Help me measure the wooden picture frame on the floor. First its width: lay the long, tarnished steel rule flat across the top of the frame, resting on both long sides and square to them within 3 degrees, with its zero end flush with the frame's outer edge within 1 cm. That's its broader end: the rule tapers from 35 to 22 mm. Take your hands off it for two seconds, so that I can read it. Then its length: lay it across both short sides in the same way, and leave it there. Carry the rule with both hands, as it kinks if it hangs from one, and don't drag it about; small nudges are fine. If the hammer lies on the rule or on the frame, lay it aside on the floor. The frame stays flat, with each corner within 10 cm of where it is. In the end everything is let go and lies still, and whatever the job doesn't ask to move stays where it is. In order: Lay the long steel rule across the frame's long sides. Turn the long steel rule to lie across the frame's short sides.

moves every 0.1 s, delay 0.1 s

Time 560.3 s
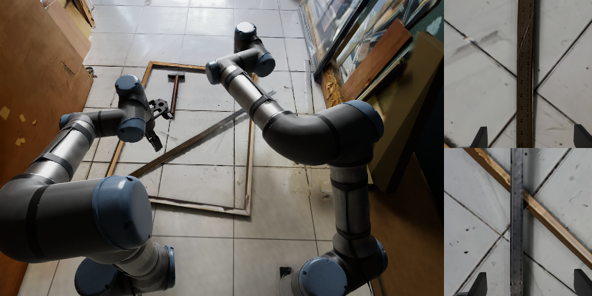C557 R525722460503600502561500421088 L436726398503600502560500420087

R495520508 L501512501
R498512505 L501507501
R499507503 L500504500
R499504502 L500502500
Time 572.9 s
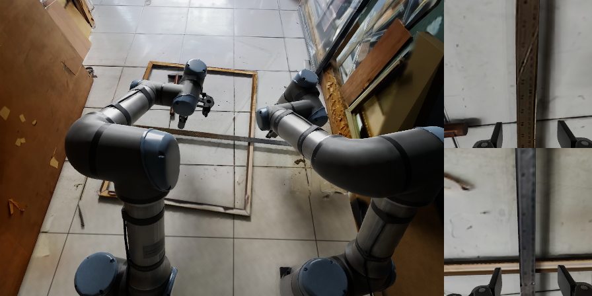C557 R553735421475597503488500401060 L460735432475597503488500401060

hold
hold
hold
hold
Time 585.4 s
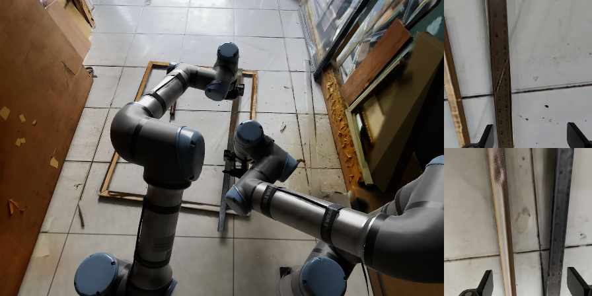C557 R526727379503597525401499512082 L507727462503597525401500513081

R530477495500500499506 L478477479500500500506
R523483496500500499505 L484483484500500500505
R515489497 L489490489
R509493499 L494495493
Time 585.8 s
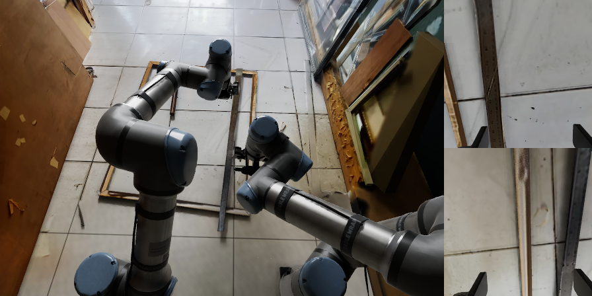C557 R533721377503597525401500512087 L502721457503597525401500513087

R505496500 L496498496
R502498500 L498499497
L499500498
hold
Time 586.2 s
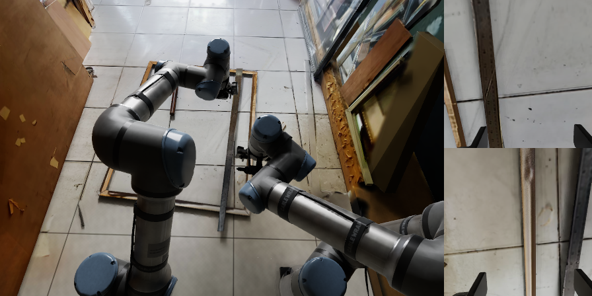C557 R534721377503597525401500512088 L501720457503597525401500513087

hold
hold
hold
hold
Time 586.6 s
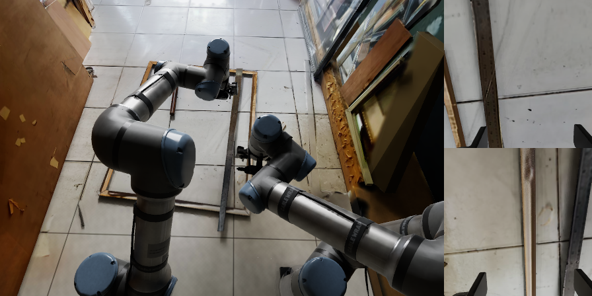C557 R534720377503597525401500512088 L501720456503597525401500513087

hold
hold
hold
hold
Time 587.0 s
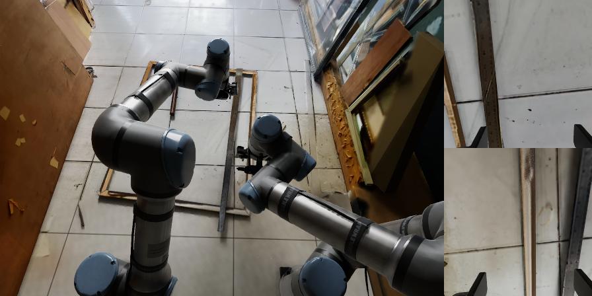C557 R534720377503597525401500512088 L501720456503597525401500513087

hold
hold
hold
hold
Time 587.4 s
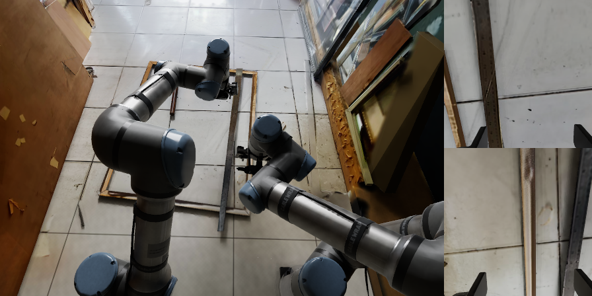C557 R534720377503597525401500513088 L501720456503597525401500513087

hold
hold
hold
hold
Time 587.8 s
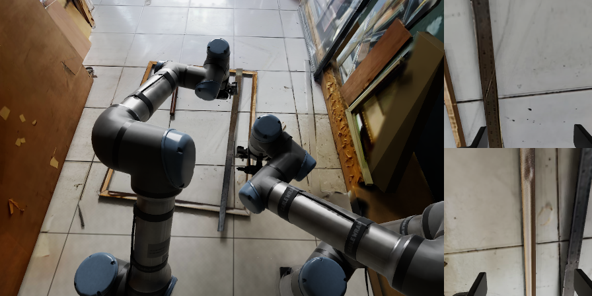C557 R534720377503597525401500512088 L501720456503597525401500513087

done
